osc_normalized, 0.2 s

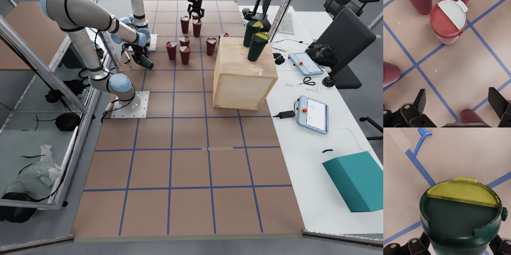R 64 14 74, 22 -14 -96, 54 84 0, 79. L 486 352 219, -18 -23 -96, -80 60 0, 88. Camera 422 -1121 993, 2 48 -87, 100 -2 1

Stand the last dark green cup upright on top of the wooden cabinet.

[0.268, -0.088, 0.224, 0.126, 0.135, -0.251, 0.14, 0.000, 0.000, 0.000, 0.000, 0.000, 0.000, -1.00]
